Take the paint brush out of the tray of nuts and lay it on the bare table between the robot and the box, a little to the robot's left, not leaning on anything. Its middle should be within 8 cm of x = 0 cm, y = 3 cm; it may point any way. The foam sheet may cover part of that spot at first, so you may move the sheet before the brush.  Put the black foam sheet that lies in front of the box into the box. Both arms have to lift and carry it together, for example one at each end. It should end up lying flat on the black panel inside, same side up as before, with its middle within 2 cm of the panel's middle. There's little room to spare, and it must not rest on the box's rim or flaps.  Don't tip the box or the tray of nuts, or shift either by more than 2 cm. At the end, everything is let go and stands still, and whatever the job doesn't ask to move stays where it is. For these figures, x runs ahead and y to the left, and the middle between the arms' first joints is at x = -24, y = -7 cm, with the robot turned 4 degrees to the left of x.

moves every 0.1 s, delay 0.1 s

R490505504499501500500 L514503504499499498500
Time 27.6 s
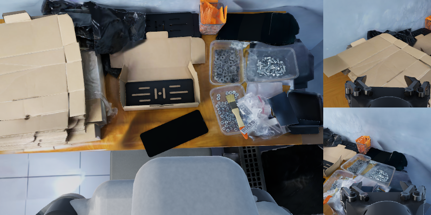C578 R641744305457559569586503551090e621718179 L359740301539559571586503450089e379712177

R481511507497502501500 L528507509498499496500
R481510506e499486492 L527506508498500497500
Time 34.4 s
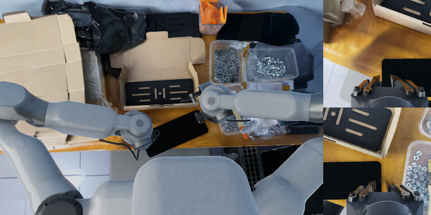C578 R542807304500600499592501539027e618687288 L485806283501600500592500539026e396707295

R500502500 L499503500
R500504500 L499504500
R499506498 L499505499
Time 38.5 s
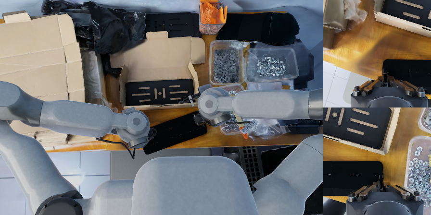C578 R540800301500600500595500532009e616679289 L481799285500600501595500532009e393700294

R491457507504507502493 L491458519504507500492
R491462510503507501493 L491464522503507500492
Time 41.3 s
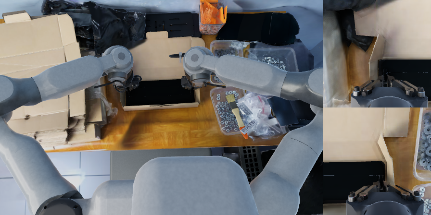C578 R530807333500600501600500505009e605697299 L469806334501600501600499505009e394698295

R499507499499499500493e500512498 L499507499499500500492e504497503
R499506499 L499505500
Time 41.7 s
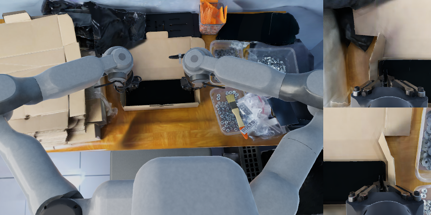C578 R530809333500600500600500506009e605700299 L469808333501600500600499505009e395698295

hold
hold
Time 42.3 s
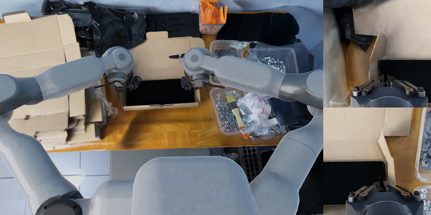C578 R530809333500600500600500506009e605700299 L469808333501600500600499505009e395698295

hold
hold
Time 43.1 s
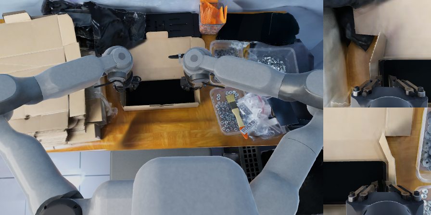C578 R529807333499600501600500506016e605698298 L468807333500600500600500505015e395697295

R498450501508500501500 L505461501507501500500
R498450502508500501500 L505458500507500500500
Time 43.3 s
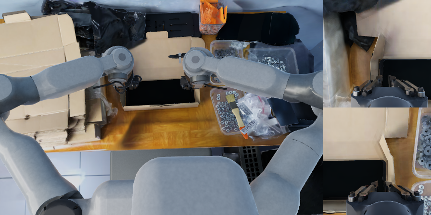C578 R529798333499600506600501506016e608695297 L469800334499600505600500505014e393694294

R510462494506499501500 L503458499507501499500
R521473487504497500500 L500460500508502498500
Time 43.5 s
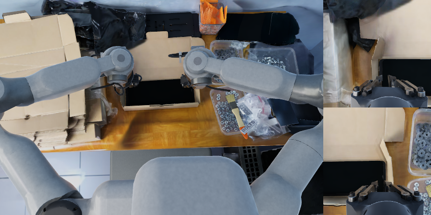C578 R529790332498599510600501507016e611692294 L469791334500600510600500505014e391690292

R519487490 L499476500505501499500
R521495489500498500508 L497483499504501498516
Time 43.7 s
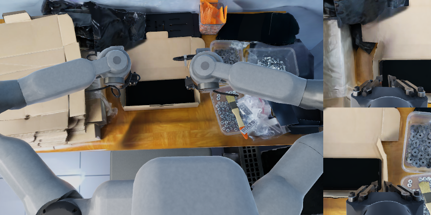C578 R533787329498599511600501509016e615690291 L469786334501599514600499504014e388688290

R528500483498497500508 L493483498504501497516
R534502479498498500506e526489471 L491479499505502496511
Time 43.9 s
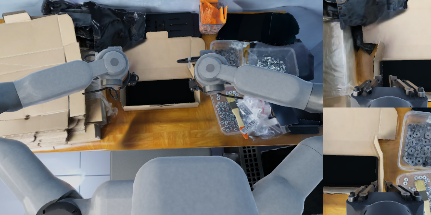C578 R538787326498599510599501512022e619689287 L467783334503599517600497503028e385687287

R523501487e516488481 L497486499503502497500
R524500487499498499506 L495487499503502497515
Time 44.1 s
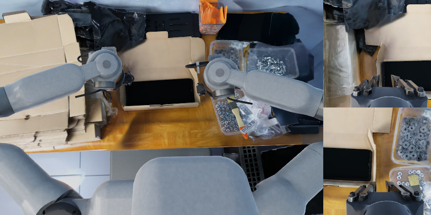C578 R543788323498600509599501512023e622688282 L465780334505598519600495502029e382686284

R527500483499496500506 L491484499504502496515
R533502479498497500500 L487481500505502495511
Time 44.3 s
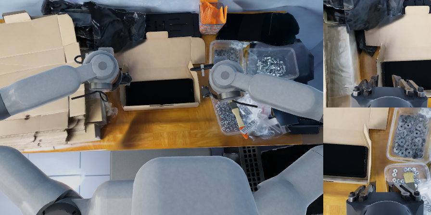C578 R548788320498600508599501516028e626687277 L463777333508597521600492500042e379686280

R523501485e515493477 L494487499503502496500
R522501486499499500506e513492476 L494488499503502496516
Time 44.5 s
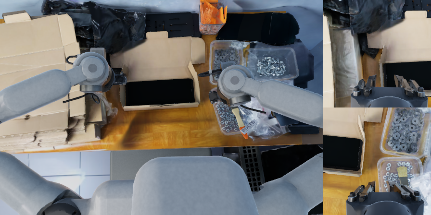C578 R553788316498600506598501517029e629687272 L461775333511597523599489499045e376685275

R527500484499497500506 L491484499504502496515
R533501479498498500500 L487481499505502495510
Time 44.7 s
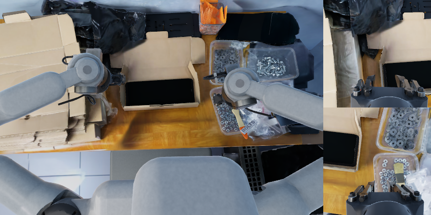C578 R558788314498600506598501521033e632686267 L459772333514596526599487497057e373685270

R522501486 L494487499503502497500
R519504487499500500500 L492487499503501497515
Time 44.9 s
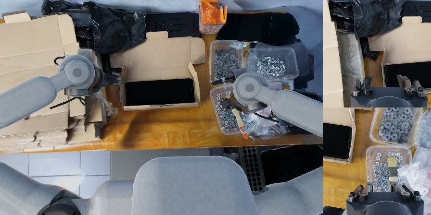C578 R563789310498600505598501521034e635686261 L457770333516595528599484496059e370686266

R520505485498498500500e501462487 L491484499504502496515
R523504486e498454489 L489484500505502496511
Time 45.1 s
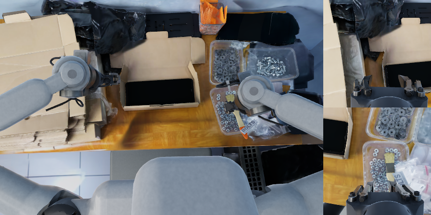C578 R566791306497600502597502523034e636681258 L455767333519594530598482494071e368686261

R521500493500499498500 L494487499503502497500
R515502496500499498500 L494488499503501497516
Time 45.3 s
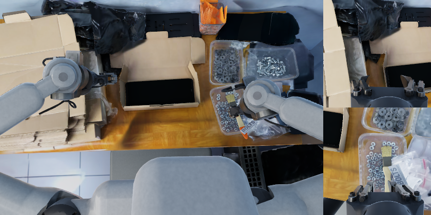C578 R571792305499600502597501523034e635675256 L453765333521592531598480492074e366686257

R507505496499499500500e497486501 L494489500503501497515
R506507494e495485503 L494490500502501497510e495494485
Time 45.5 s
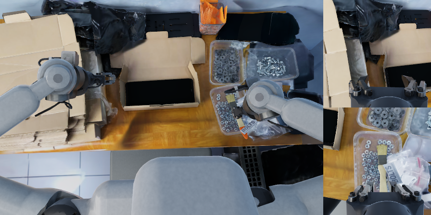C578 R571793303498600501597502524034e635672256 L452763333524591533597478491087e365686254

R508505498499500499500 L497491500502501498500e497493488
R506504498 L496493500502501499500
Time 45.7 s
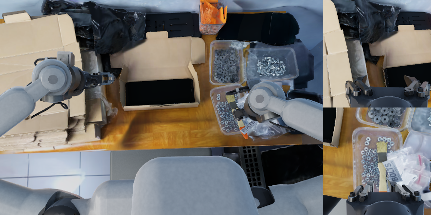C578 R573794303499600500597501524034e634671256 L451761333525591534597477490088e364686251

R505503499 L498495499
R503504497e491481508 L497495500501500498500
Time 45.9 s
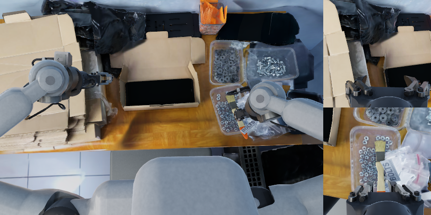C578 R574795303499600500597501525034e634669257 L450761333526590534597476489088e364685250

R503504497499501500500e488475512 L498494500502500498500
R508502499 L497494500
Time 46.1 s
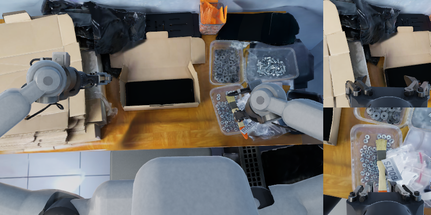C578 R574796302499600499597502524034e633666258 L449760333527590535596475489088e363686248

R504501500 L500495499501501499500
Re493488506 L500496500e500494497
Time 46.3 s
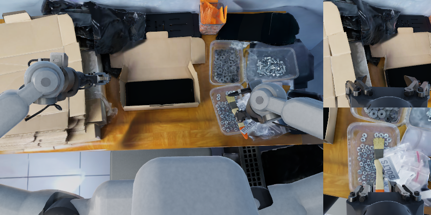C578 R575796302500600499597501524034e631664259 L449759332528589535596475488088e363686247

Re493488506 L500498501e500494498
R502499501
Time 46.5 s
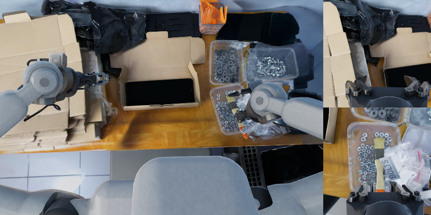C578 R575796302499600499597501524034e630662260 L449759332528589536596475488088e363685246

hold
L501498501
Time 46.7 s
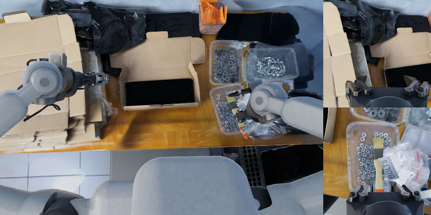C578 R575796302499600499597501524034e630662261 L449759332528589536596475488088e363685246

L501498501
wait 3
R499506500
R498511501500499500500
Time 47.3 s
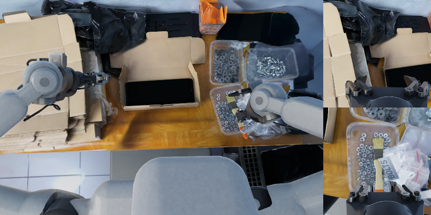C578 R575797302499600500597501524034e630662261 L449759332528589536596475488088e363685246

R499513499e484487522
R499510499e481482522
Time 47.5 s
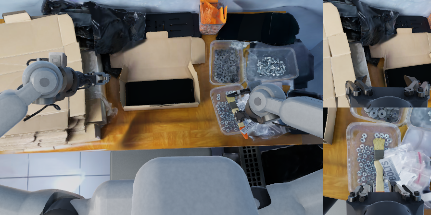C578 R574799303498600500597502524034e627660264 L449759332528589536596475488088e363685246

R505508498
R503507499
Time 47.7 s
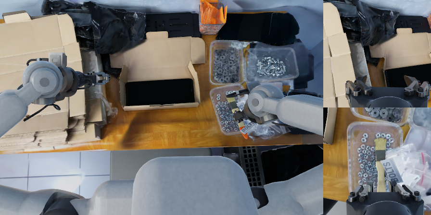C578 R574801302499600500597501525034e625658267 L449759332528589536596474488088e363685246

R501508498e487491514
R500507499e484488516
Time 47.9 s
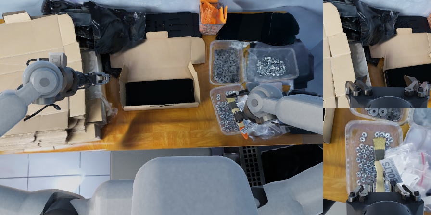C578 R574802303498600500597502524034e623657270 L449759333528589536596474488088e363685246

R504506498
R503506498
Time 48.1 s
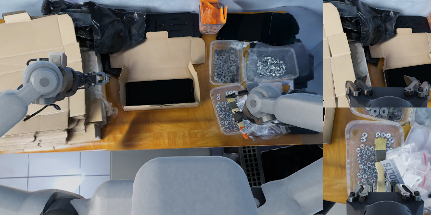C578 R574803302499600500597501525034e621655272 L449759333528589536596474488088e363685246

R501505499499499500466e493496508
R500502499499500500466e493495507
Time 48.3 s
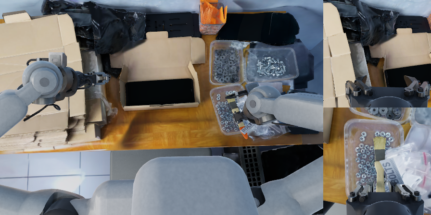C578 R574804302498600499597502525023e620655273 L449759333528589536596474488088e363685246

R502501500500500499477
R502501499500500499483
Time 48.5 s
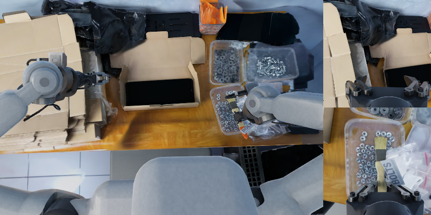C578 R574804302499600499597501525018e619654274 L449759333528589536596474488088e363685246

R502501499499500499483
R501501498499500500483
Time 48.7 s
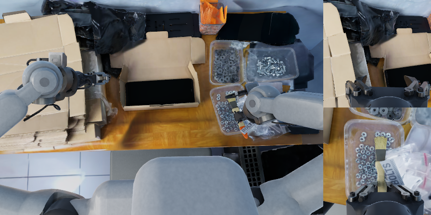C578 R575804302499600499597501525018e619654274 L449759333528589536596474488088e363685246

hold
hold
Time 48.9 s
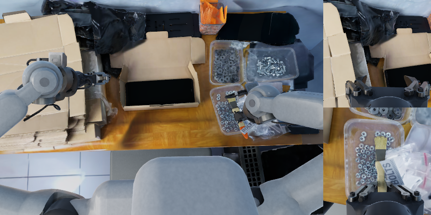C578 R575804303499600499597501525018e619654274 L449759333528589536596474488088e363685246

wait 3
R490485496500498500490
R479470493501496500490
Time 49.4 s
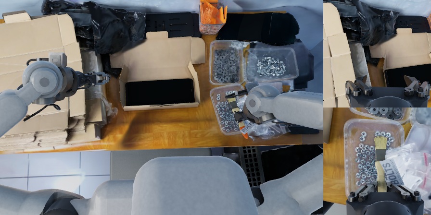C578 R574803301499600498597501525019e618652273 L449759333528589536596474488088e363685246

R470462495502493501490
R469463496502492501490e478465495
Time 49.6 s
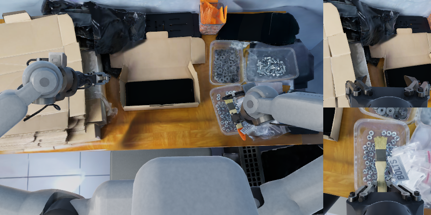C578 R568796299498600498596502529019e617648272 L449759333528589536596474488088e363685246

R468474498503490501490e473470504
R467483498504487501490
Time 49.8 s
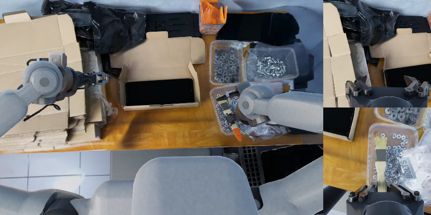C578 R562790299497600500594503535019e613643272 L449759333528589536596474488088e363685246

R474491497502490501490
R472497496502490502490e479492515
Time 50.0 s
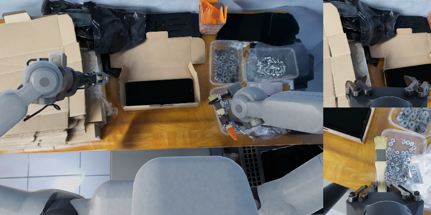C578 R556788299496600502591503542019e609640273 L449759333528589536596474488088e363685246

R467502495502487502490e474494522
R469503493501487501490
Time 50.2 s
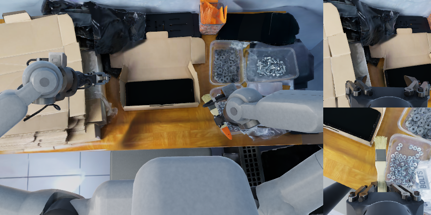C578 R550788298494600503587504549019e605639277 L449759333528589536596474488088e363685246

R467504493502487501490
R463504494502486502490
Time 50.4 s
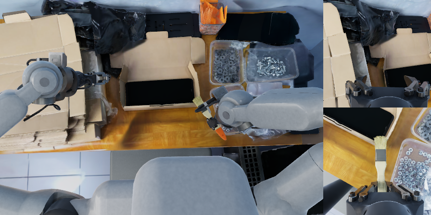C578 R544789298493600504583504556019e601639281 L449759333528589536596474488088e363685246

R467504492501487502490
R467503494502487502490
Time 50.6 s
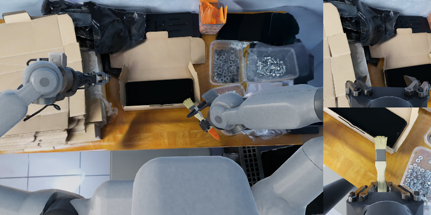C578 R537789297491600504578504563019e597640285 L449759333528589536596474488088e363685246

R464504494502486502490
R466504493502487502490
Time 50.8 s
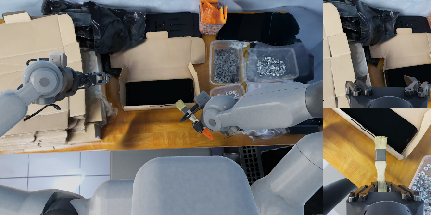C578 R530790296489599505571504570019e593641289 L449759333528589536596474488088e363685246

R466504494502487502490
R464503494502486502490
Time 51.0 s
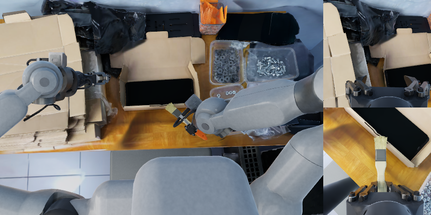C578 R524791295487599505565504576019e588642292 L449759333528589536596474488088e363685246

R466503495502487502490
R465504495502487502490
